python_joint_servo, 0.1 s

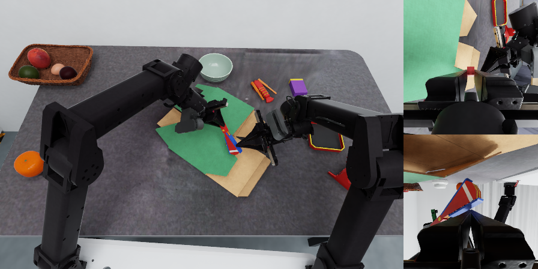R joints 4 117 77 -61 -69 -104, 324 -115 114, -17 92 -35, -98 -19 -2, 0. L joints -30 126 110 -50 41 158, 374 -57 145, -10 -72 -69, -27 -65 71, 12. Camera -18 5 717, 53 -1 -85, 2 -100 3
right.servo_j([0.068, 2.038, 1.340, -1.065, -1.197, -1.820])
right.gripper.move(0.000)
left.servo_j([-0.529, 2.194, 1.918, -0.872, 0.711, 2.750])
left.gripper.move(0.012)

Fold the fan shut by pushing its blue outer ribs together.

right.servo_j([0.062, 2.041, 1.360, -1.115, -1.176, -1.845])
left.servo_j([-0.531, 2.191, 1.911, -0.864, 0.722, 2.747])
left.gripper.move(0.000)
